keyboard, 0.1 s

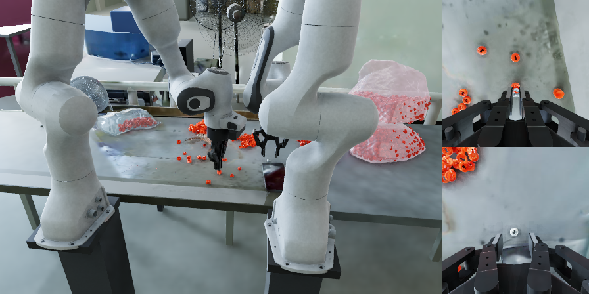R 180 624 1042, 0 100 0, 99 0 -12, 36. L -8 627 968, -1 100 0, -38 -1 -93, 9. Camera 666, 0 50 87, 100 0 0

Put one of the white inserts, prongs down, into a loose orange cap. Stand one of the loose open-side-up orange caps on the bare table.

R> f1 x1 L> x9
